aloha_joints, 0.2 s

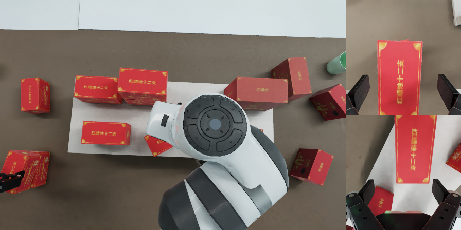R joints 23 10 13 -87 -3 98 -80, 500 -39 294, 1 1 -100, 88 48 1, 87. L joints -8 -35 17 -151 4 126 23, 393 485 177, 15 -8 -99, -24 -97 4, 88. Camera 473 13 876, 14 -3 -99, 1 -100 3
[-0.148, -0.603, 0.300, -2.629, 0.068, 2.194, 0.395, 1.00, 0.407, 0.177, 0.234, -1.512, -0.056, 1.708, -1.393, 0.99]

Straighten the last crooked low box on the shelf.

[-0.131, -0.642, 0.296, -2.674, 0.109, 2.217, 0.419, 1.00, 0.403, 0.173, 0.235, -1.517, -0.054, 1.707, -1.393, 1.00]
